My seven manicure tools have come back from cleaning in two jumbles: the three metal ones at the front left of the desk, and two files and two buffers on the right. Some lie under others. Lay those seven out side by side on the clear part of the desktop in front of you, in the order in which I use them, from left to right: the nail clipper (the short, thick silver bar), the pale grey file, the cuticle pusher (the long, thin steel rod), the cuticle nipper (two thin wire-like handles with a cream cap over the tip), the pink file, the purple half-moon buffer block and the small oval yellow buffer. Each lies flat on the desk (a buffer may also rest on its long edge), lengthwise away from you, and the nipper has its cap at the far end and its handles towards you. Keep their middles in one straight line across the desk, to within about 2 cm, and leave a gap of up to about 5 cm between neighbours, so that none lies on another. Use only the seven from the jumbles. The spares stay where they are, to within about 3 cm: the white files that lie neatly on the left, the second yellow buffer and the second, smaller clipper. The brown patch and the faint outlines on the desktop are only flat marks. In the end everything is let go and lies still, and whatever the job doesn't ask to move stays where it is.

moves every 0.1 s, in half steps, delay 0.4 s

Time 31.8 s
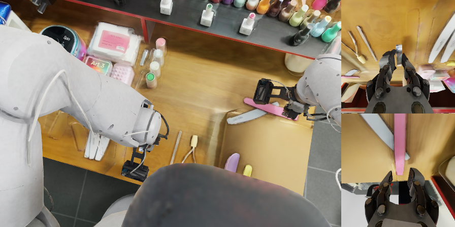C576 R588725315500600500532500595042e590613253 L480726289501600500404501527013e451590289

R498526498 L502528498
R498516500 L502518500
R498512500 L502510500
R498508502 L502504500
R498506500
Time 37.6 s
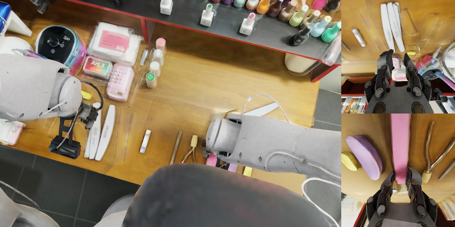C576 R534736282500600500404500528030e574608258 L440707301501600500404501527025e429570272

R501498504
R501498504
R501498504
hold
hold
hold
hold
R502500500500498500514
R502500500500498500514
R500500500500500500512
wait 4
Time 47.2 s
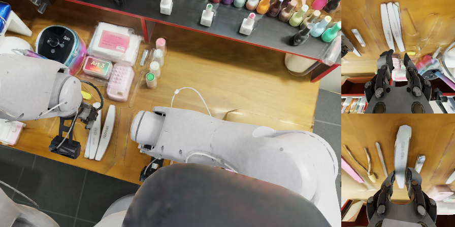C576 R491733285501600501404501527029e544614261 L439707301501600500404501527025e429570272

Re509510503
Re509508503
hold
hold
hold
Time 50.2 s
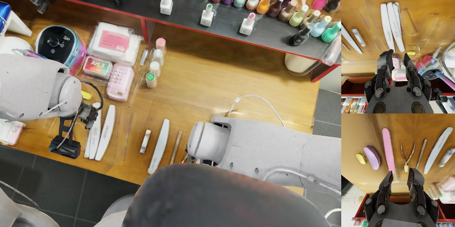C576 R529714274500600501404500526040e576592249 L439707301501600500404501527025e429570272

R619480461
R614482462
R586484470
R563488478
R531492489
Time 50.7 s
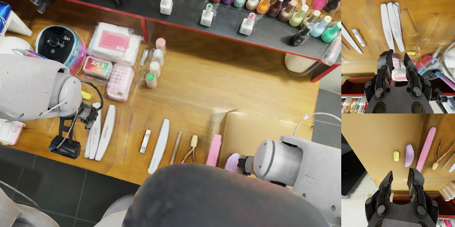C576 R561710264501600500403501526040e593583232 L439707301501600500404501527025e429570272

R509496495
Re508504497
Re508506497
hold
R497500496
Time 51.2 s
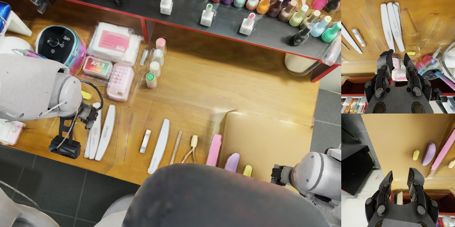C576 R575708260501600501404501527040e599580220 L439707301501600500404501527025e429570272

R497500496
R497502496
hold
hold
hold
hold
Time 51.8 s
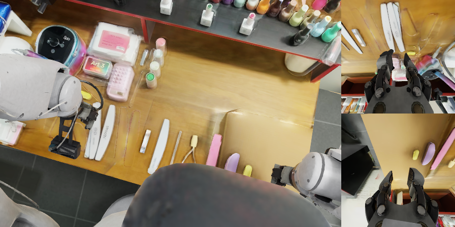C576 R574708260501600501404500527040e600580219 L439707301501600500404501527025e429570272

hold
hold
hold
hold
hold
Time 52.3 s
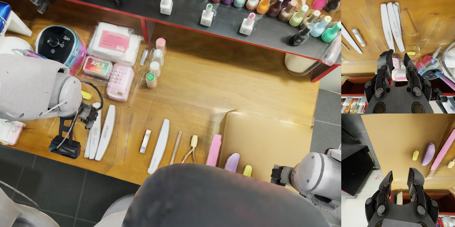C576 R574708260500600500404500527040e600580219 L439707301501600500404501527025e429570272

hold
hold
hold
hold
hold
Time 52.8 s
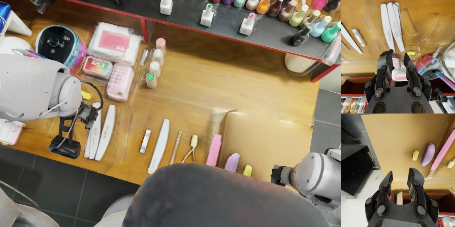C576 R574708260500600500404500527040e600580219 L439707301501600500404501527025e429570272

done
